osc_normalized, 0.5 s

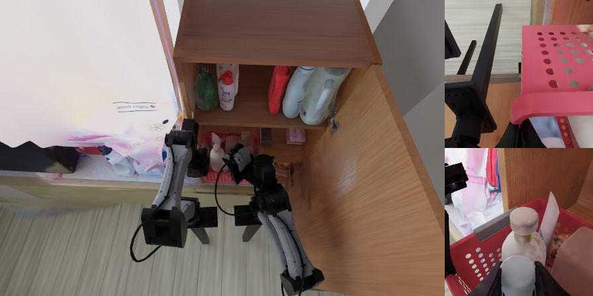R 167 -14 186, 68 65 -33, 69 -72 0, 23. L 139 67 145, -3 -31 -95, 99 -10 1, 4. Camera -196 11 972, 46 -1 -89, -5 -100 -1

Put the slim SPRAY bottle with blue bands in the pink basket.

[0.005, 0.020, -0.088, 0.003, 0.008, 0.013, 0.65, 0.000, 0.000, 0.000, 0.000, 0.000, 0.000, 1.00]
